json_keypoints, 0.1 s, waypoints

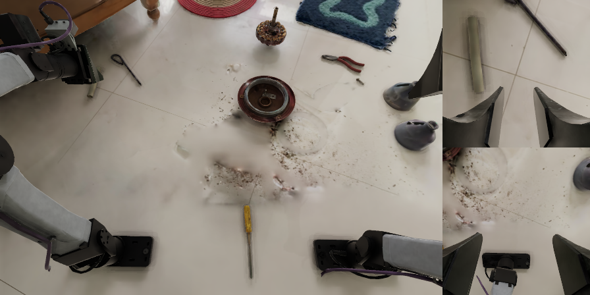R 276 -353 306, 47 1 -88, 1 -100 -1, 87. L 498 444 106, 76 -7 -65, -6 -100 4, 36. Camera 42 23 580, 40 2 -91, 2 -100 -1
{"right": {"points": [220.1, -354.7, 411.6, 276.0, -300.0, 306.1, 276.9, -407.0, 305.3]}, "left": {"points": [407.1, 452.2, 183.5, 496.7, 416.2, 106.8, 499.9, 472.4, 104.8]}}

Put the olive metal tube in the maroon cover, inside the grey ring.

{"right": {"points": [220.0, -354.6, 411.8, 275.9, -299.9, 306.2, 276.7, -406.9, 305.4]}, "left": {"points": [419.2, 503.7, 192.2, 510.5, 469.6, 116.6, 511.9, 526.5, 114.2]}}
